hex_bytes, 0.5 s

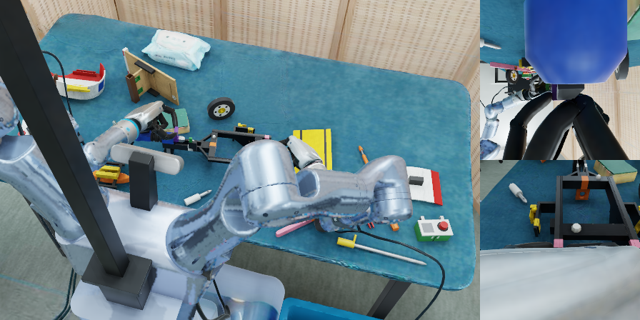R 89 1004 736, -89 45 7, 8 -1 100, 13, tips -5 100 108, -24 111 137, -25 80 84, -39 82 69, -57 80 62. L -158 958 802, 90 44 -1, 2 -2 100, 19, tips 24 95 111, 55 111 138, 46 80 85, 53 84 62, 67 80 48. Camera 1058, 1 80 59, 100 -1 0

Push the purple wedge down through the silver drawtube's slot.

8F26017419474136D3B1F7E67E284B7F6856827800800800800800800800800800800800800800800800FFF800800800800800800800800800800800800800800800
